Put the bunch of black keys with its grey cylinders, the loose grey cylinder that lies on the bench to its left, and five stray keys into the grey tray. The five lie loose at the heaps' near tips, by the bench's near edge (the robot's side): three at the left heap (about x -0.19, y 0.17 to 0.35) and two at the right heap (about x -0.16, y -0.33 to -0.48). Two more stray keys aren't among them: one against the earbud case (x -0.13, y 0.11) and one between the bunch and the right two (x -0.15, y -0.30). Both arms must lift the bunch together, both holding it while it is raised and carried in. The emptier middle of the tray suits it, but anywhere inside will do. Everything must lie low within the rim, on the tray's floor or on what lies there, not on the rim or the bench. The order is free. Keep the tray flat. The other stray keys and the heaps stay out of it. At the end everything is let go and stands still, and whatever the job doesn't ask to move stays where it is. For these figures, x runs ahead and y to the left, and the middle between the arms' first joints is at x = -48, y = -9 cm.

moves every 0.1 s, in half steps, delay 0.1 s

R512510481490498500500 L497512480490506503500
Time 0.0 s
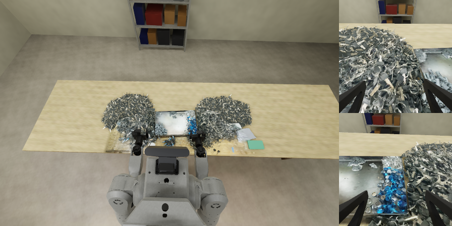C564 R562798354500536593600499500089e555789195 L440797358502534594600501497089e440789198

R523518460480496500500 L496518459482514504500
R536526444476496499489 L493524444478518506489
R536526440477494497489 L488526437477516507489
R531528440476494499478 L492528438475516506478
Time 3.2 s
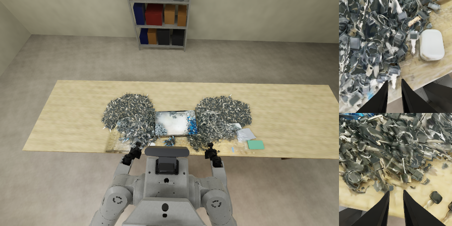C564 R587823316492579560599500513021e583772175 L436823318526580553590500456020e399768184

hold
R513500500498516499500 L500500500
R524500501498530499500 L498502499
R527498501500538503506 L497504498
R528492509504538505506 L497506498
R535490510502538504507 L497506498
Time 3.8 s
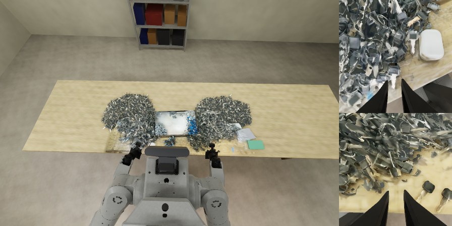C564 R592824314504581559600499494024e572776176 L436823318526580554590500456020e398768183

R535492510502538501500 L497506498
R531492509500538503506e484516521 L497508498
R532494507500536503500e503512520 L497508498
R540494508500534500500 L497508498
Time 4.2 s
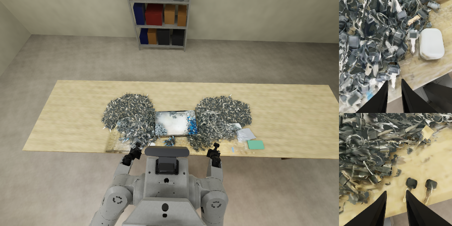C564 R599823315519581555594500467031e561781180 L436824318526580554590500456020e398768183

R535494510503532500500 L498506499
R515498509503522502500 L498506499e489494501
R511508506500520503500e488512519 L498506499e488494503
R512510504499520502500e501508516 L498506499
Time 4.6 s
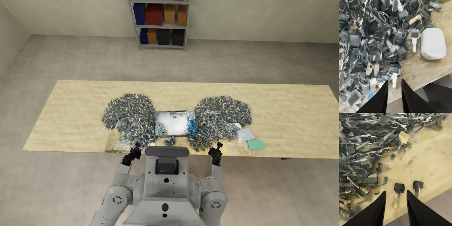C564 R605823315530581551586500449032e556784185 L436825318526580554590500456020e398767183

R518508506500518500500 L498506499
R514504508503516500500 L498504499
R502510507503514502500e504504508
R499514504502510501500e521500499 L497504500
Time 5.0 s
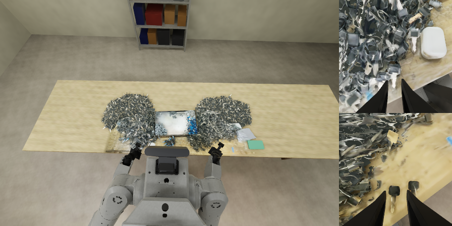C564 R607824315536581546579500439032e555786187 L435825318526580554590500456020e397767183

R504510505500504497500 L498506499
R506504502 L498504499
hold
hold
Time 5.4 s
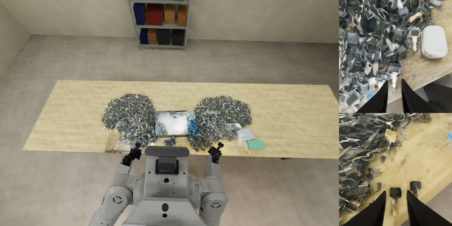C564 R607826316537581545577500437032e557786188 L435826318526580554590500456020e397767183

hold
R500506503502502501500 L500506500
R499512502 L500512500501502498500
R499516502499504502500 L500516500
R499514502e521498499 L498514499
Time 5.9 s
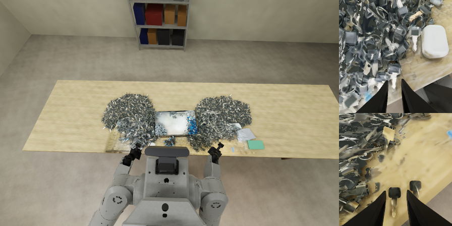C564 R608827316538581545576500436032e557786188 L435827318527580554590500456020e397767183

R496514505e525496497 L501514498
R501512506 L502514501500502500500
R507512500 L500516500e490500507
R503510500 L499510502
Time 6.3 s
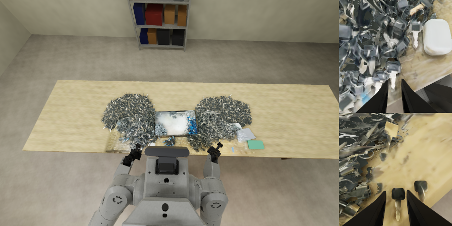C564 R607830317538581544576501435032e559786188 L435830317527580554589500455020e397767184

R502508501 L499506502
R500506503 L500506503
R502508501e516496495 L500508503
R500508500e519496495 L499508504
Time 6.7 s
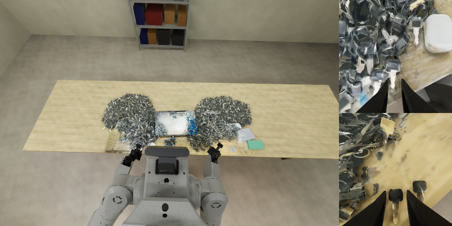C564 R607831317538581544575500434032e560786188 L435831317527580553589500454020e396766184

R500500500 L500500500
R500500500 L500500500
hold
hold
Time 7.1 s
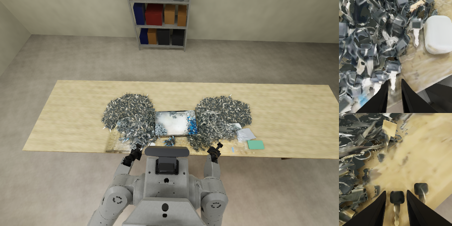C564 R608831317538581545576500435032e562786188 L435831317528580554589500454020e396767184

R500502500 L500500500500500500480
R500506500 L500500500500500500480
R498510499 L500500500500500500492
R498512499
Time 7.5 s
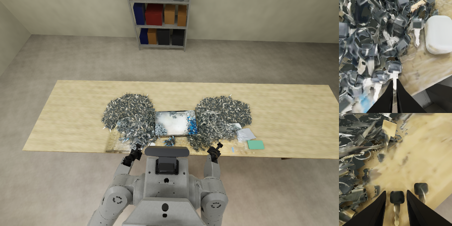C564 R608831317539581545576500434032e562786188 L435831317527580554589501455005e396767184

R498514499
R500500500
R500500500500500500500
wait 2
R500502500500500500468
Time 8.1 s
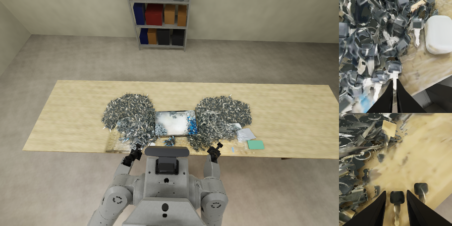C564 R608831318539580545575500434032e562786188 L435831317527580554589500454005e396767184

R500502500500500500468
R501502498500500500481
R501502498500500500481
R500502500500500500481
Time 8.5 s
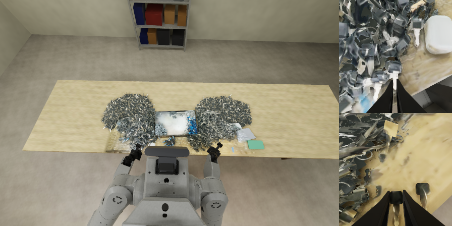C564 R607831318538580546576501435020e561786188 L435831317527580554589500454005e396767184

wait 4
R498476503 L502476504
R495452506 L505454506
R485434516500498500490 L512438517
R475424529504496501490 L518434526
R463436545504486501490 L524446541503504500496
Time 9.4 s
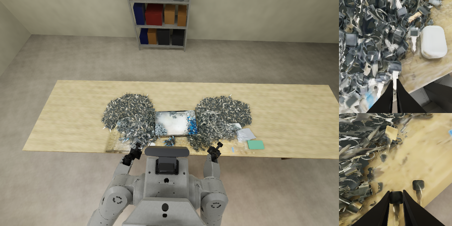C564 R606825318538582543576499435020e561786189 L436824318527580553589500455005e395767186

R457450553504478501490 L530454553503508500496
R452468556503474500490 L534468561503508500496e475532574
R455474559504474498490 L536476565504508498496e476532580
R454480560504474498490e567504531 L534486567504508501496
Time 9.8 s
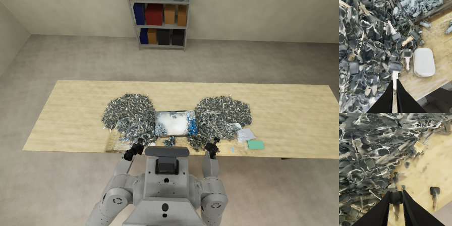C564 R597819326531582549584500446020e564788194 L443817327530580552587499451005e393773195

R454486560504474498490e574502535 L530494566503506502496
R458488558504474498490 L533494566503506500496
R460488558504476498490 L532492567503506500496e461512596
R458486558504474498490 L532494567502506501496e443498607
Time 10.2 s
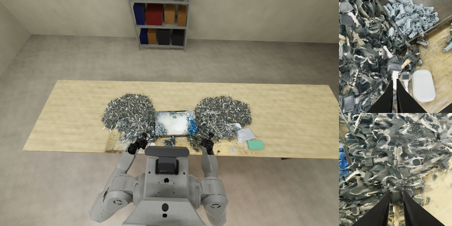C564 R587818337522581554592501461020e576789200 L450817338533579552585499448005e391778210

R452488559501474498490e580496554 L530494569502508501496e440492610
R458486558502474497490e590492560 L524490577505508504496
R460484562504474495490 L527488579506506502496
R461484564505474496490 L534490571504506501496e482500599
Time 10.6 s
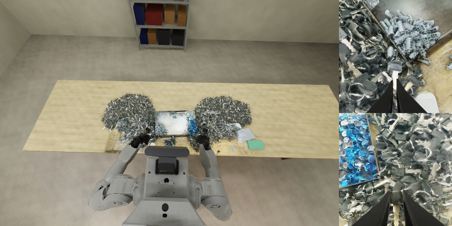C564 R577819347512581557598501478020e588789210 L456817349535579550582500443005e384778228

R455486561503474500490e577484574 L533492568502506501496e484496596
R452488559503474500490e586476579 L526492571503506502496
R461484564504474498490e587472587 L525488580506506502496
R466480567505476496490 L534488571503506500496e504498586
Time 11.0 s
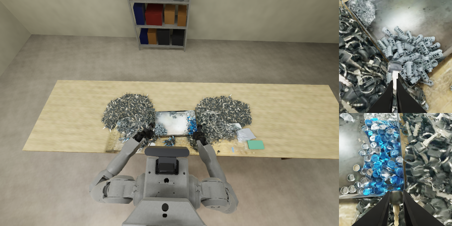C564 R565819356500581558600502497020e600787223 L463817361537579549580500440005e383779244

R463480565505476496490 L538492565501506498496e503494585
R455484561504474498490e554470590 L533490568503506500496
R450486558503474500490e561462595 L524486577504504501496
R463480565504474498490e558458598 L532486573504504501496
